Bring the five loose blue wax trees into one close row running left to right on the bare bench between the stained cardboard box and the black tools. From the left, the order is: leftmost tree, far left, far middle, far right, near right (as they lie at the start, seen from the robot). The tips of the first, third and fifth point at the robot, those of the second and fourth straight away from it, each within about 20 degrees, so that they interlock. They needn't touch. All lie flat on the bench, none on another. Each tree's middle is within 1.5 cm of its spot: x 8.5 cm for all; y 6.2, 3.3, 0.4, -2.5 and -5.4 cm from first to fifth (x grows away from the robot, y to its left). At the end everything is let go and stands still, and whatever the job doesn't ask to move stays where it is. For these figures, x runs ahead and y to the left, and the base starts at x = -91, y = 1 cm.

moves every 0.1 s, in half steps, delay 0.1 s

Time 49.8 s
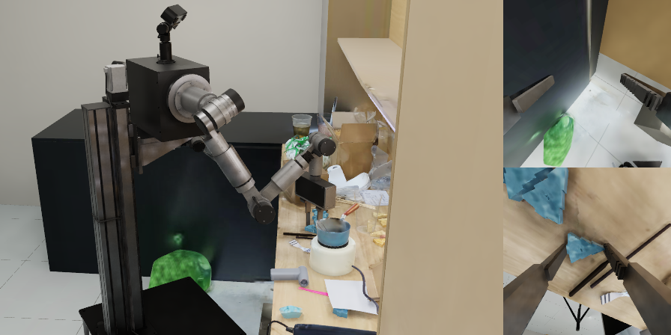C520 R553710679500600500555500416051e507675652 L486734881560569540555500417092e376680816 E461539

R500500500500500500492
R500490500
R500480500
R504456501498514500490
R510438503498526500490
R523454507500554500490
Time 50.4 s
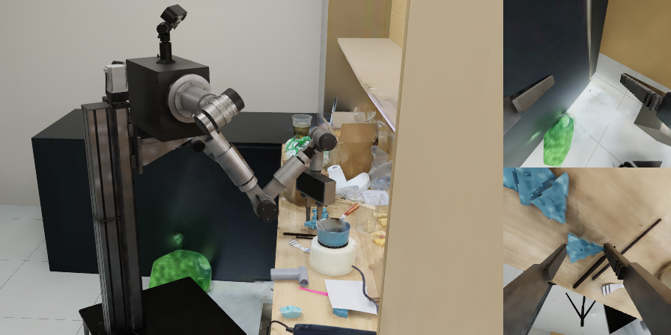C520 R553704679499600499549500413051e510674655 L486734881560569540555500417092e376680816 E461539

R532474510502580498490
R532488512500594498490
R530496512500602500490
R522500513500604500490
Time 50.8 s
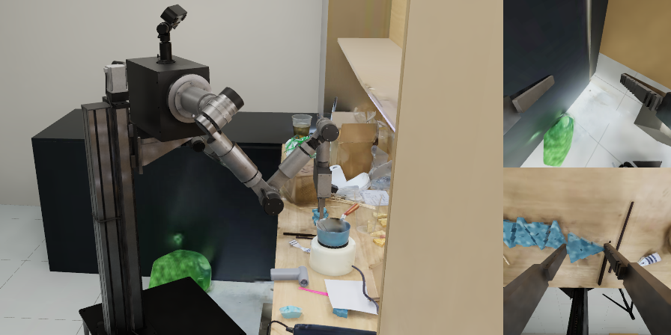C520 R559699680500600499489499401051e514670665 L486734881560569540555500417092e376680816 E461539

R516500514500604500490
R506498515502604500490
R498498516500602500490
R490500517500600500490e469478573
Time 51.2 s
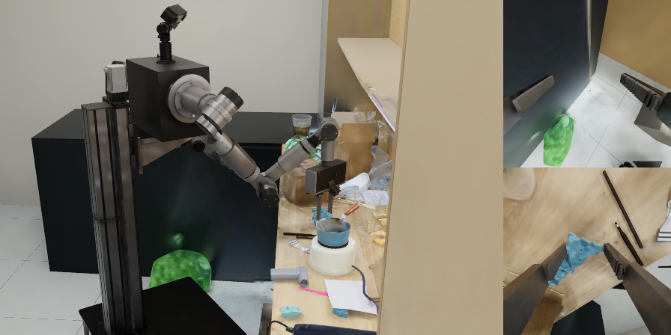C520 R562699683499600500421499439051e511667678 L486734881560569540555500417092e376680816 E461539

R486500518500600498490e465476571
R486502516500580500490
R487504512500558500490
R493512507500532500490
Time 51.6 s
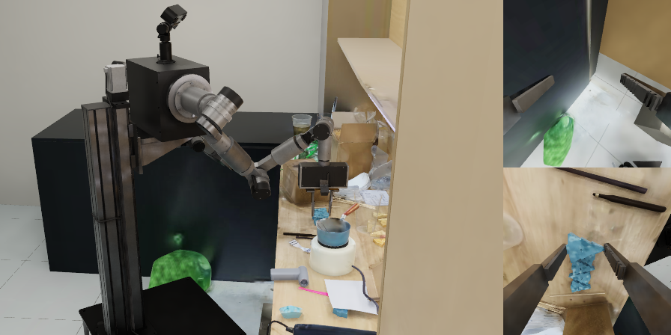C520 R559700686499600500400499495051e506663689 L486734881560569540555500417092e376680816 E461539

R496520503500510500490
R498516500
R500510500
hold
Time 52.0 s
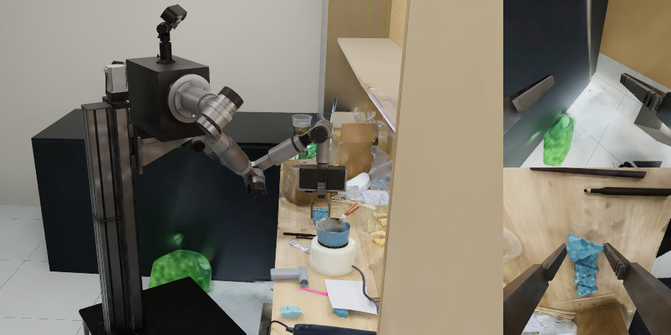C520 R559702687500600499401500511051e503663692 L486734881560569540555500417092e376680816 E461539

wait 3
R500502500
R498506500
R498514500502500500490
R498520500
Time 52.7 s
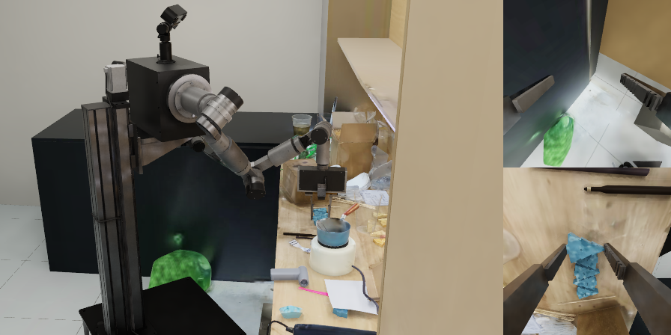C520 R559703687500600499401500511051e502664691 L486734881560569540555500417092e376680816 E461539

R498520500
R500518500
R500516502
R501512504
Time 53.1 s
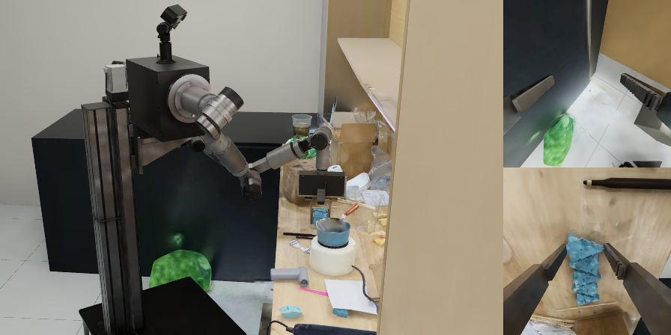C520 R559708687501600500401501511051e500665691 L486734881560569540555500417092e376680816 E461539

R501506504500498500514
R500504502500500500512
R498502500500500500507
hold
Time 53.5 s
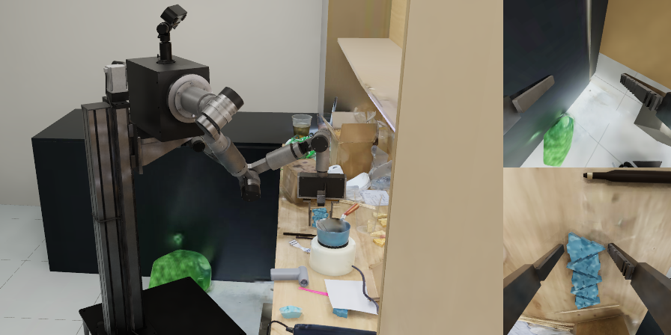C520 R559710687501600500401501511062e499665691 L486734881560569540555500417092e376680816 E461539

hold
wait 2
R500490500
R500484500
R498460498500504500500
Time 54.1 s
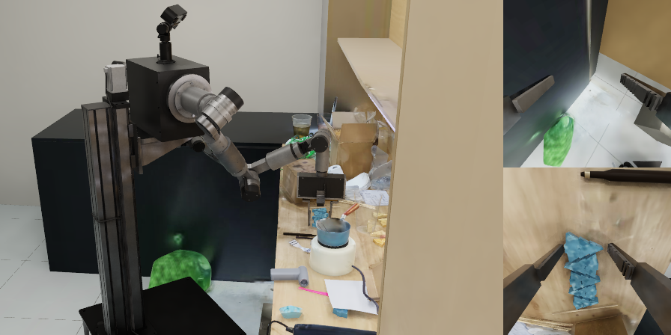C520 R558710687500600500401500510062e499665691 L486734881560569540555500417092e376680816 E461539

R493436495500510500500
R466434474500542500500
R440442456500572500500
R424456445500588500500
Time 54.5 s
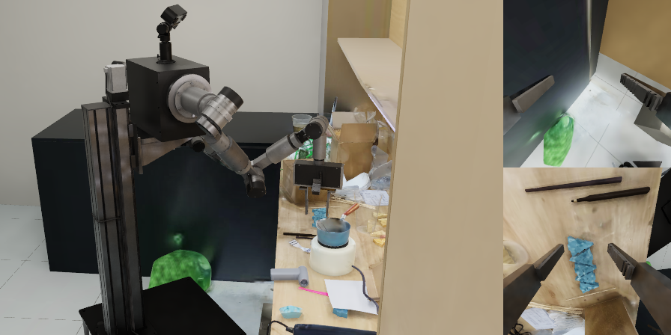C520 R554697684500600500405500532062e502663693 L486734881560569540555500417092e376680816 E461539

R418468442500594500500
R442480461500564500500
R471490482500532500500e489484524
R489496491500512500500e493484521
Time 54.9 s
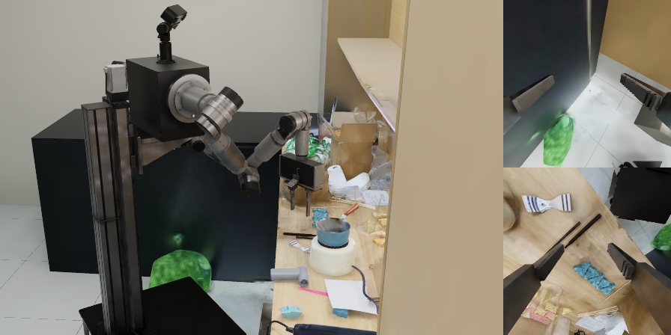C520 R540691674500600500435500576062e498663695 L486734881560569540555500417092e376680816 E461539

R496498499
hold
hold
hold
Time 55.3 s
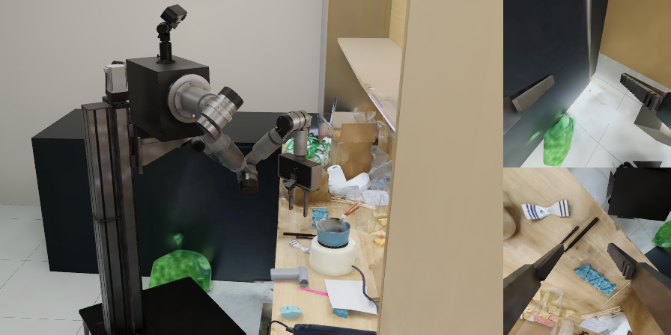C520 R539691674500600500438500578062e497661697 L486734881560569540555500417092e376680816 E461539

hold
hold
hold
hold
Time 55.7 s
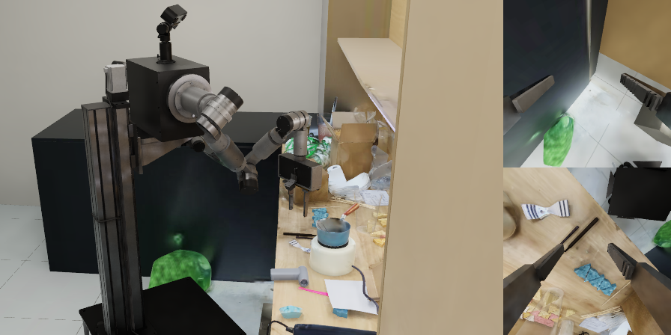C520 R539691674500600500438500578062e497661697 L486734881560569540555500417092e376680816 E461539

hold
hold
hold
hold
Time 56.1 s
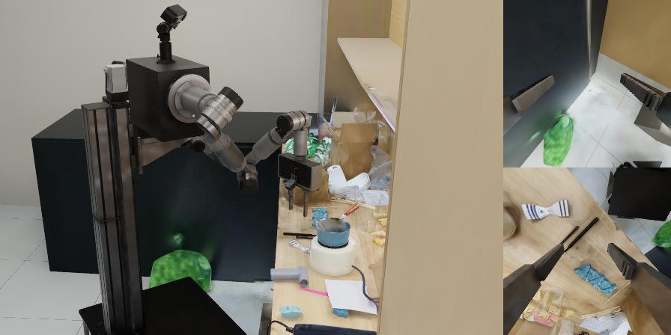C520 R539691674500600500438500578062e497661697 L486734881560569540555500417092e376680816 E461539

hold
hold
hold
hold
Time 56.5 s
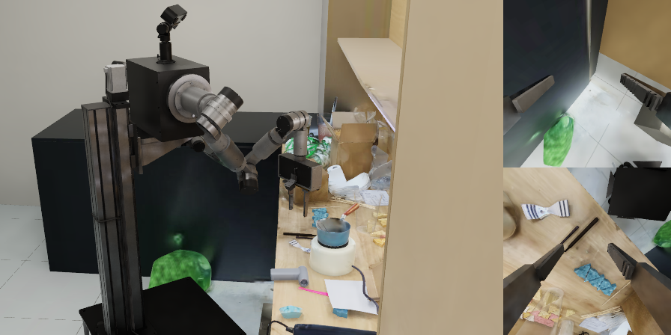C520 R539691674500600500438500578062e497661697 L486734881560569540555500417092e376680816 E461539

done
